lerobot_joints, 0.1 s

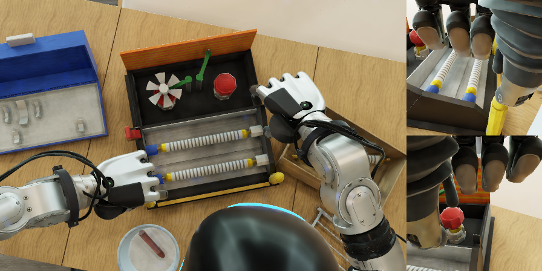R joints -62 -55 24 -16 -39 6 56, 312 -61 156, -15 20 -97, -89 -46 4, 34, tips -13 -82 137, -13 -129 139, 0 -89 87, 13 -92 84, 29 -94 79. L joints -31 64 -40 -21 43 -13 7, 160 94 118, -14 -18 -97, 52 -85 8, 25, tips -7 86 142, -9 123 145, 3 86 87, 16 91 87, 32 92 84. Camera 149 27 879, 16 0 -99, 18 -98 3
{"right_j1.pos": -62.0, "right_j2.pos": -55.1, "right_j3.pos": 23.6, "right_j4.pos": -15.7, "right_j5.pos": -39.4, "right_j6.pos": 6.1, "right_j7.pos": 56.3, "right_grip.pos": 40, "right_thumb_x.pos": -12.6, "right_thumb_y.pos": -82.2, "right_thumb_z.pos": 137.1, "right_index_x.pos": -13.0, "right_index_y.pos": -129.4, "right_index_z.pos": 138.9, "right_middle_x.pos": -0.1, "right_middle_y.pos": -88.7, "right_middle_z.pos": 86.9, "right_ring_x.pos": 13.2, "right_ring_y.pos": -91.7, "right_ring_z.pos": 84.0, "right_little_x.pos": 29.4, "right_little_y.pos": -94.1, "right_little_z.pos": 78.9, "left_j1.pos": -30.7, "left_j2.pos": 64.1, "left_j3.pos": -40.1, "left_j4.pos": -21.4, "left_j5.pos": 43.1, "left_j6.pos": -12.9, "left_j7.pos": 6.7, "left_grip.pos": 28, "left_thumb_x.pos": -7.3, "left_thumb_y.pos": 86.0, "left_thumb_z.pos": 141.9, "left_index_x.pos": -9.0, "left_index_y.pos": 122.7, "left_index_z.pos": 144.8, "left_middle_x.pos": 3.3, "left_middle_y.pos": 85.7, "left_middle_z.pos": 87.4, "left_ring_x.pos": 16.4, "left_ring_y.pos": 91.0, "left_ring_z.pos": 87.2, "left_little_x.pos": 32.0, "left_little_y.pos": 91.9, "left_little_z.pos": 84.0}

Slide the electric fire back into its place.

{"right_j1.pos": -54.3, "right_j2.pos": -65.7, "right_j3.pos": 16.3, "right_j4.pos": -14.0, "right_j5.pos": -26.7, "right_j6.pos": -15.3, "right_j7.pos": 48.7, "right_grip.pos": 37, "right_thumb_x.pos": -12.6, "right_thumb_y.pos": -82.1, "right_thumb_z.pos": 137.1, "right_index_x.pos": -13.0, "right_index_y.pos": -129.4, "right_index_z.pos": 138.9, "right_middle_x.pos": -0.1, "right_middle_y.pos": -88.7, "right_middle_z.pos": 86.7, "right_ring_x.pos": 13.2, "right_ring_y.pos": -91.7, "right_ring_z.pos": 84.0, "right_little_x.pos": 29.4, "right_little_y.pos": -94.1, "right_little_z.pos": 78.9, "left_j1.pos": -30.6, "left_j2.pos": 63.7, "left_j3.pos": -40.5, "left_j4.pos": -21.8, "left_j5.pos": 43.8, "left_j6.pos": -13.0, "left_j7.pos": 6.9, "left_grip.pos": 33, "left_thumb_x.pos": -7.2, "left_thumb_y.pos": 86.6, "left_thumb_z.pos": 141.8, "left_index_x.pos": -9.0, "left_index_y.pos": 122.8, "left_index_z.pos": 144.8, "left_middle_x.pos": 3.3, "left_middle_y.pos": 85.7, "left_middle_z.pos": 87.4, "left_ring_x.pos": 16.4, "left_ring_y.pos": 91.0, "left_ring_z.pos": 87.2, "left_little_x.pos": 32.0, "left_little_y.pos": 91.9, "left_little_z.pos": 84.0}
